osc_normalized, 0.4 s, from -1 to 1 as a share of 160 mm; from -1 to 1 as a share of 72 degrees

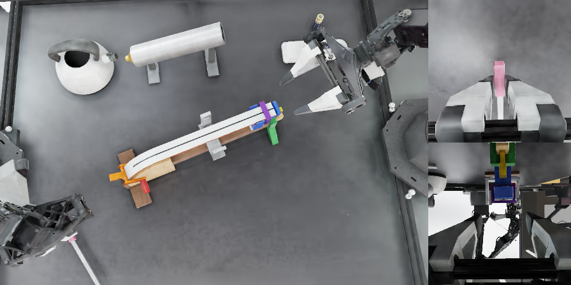R 88 -166 135, -29 82 -49, -94 -34 0, 55. L -119 276 38, -2 -4 -100, 51 -86 2, 12. Camera -164 -5 782, 26 -2 -97, -7 -100 0

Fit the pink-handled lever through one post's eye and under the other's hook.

[0.000, 0.000, 0.000, 0.000, 0.000, 0.000, -0.77, 0.032, 0.055, 0.142, 0.031, -0.017, 0.000, 1.00]
